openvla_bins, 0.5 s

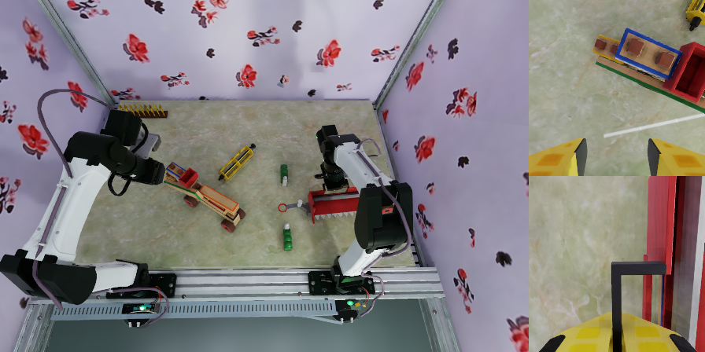R 235 28 932, 23 43 87, 12 88 -47, 3. L -317 -4 774, 4 21 98, 98 17 -8, 40. Camera 912, 2 -48 -88

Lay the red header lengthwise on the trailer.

128 132 135 128 128 128 0 128 128 128 128 128 128 109
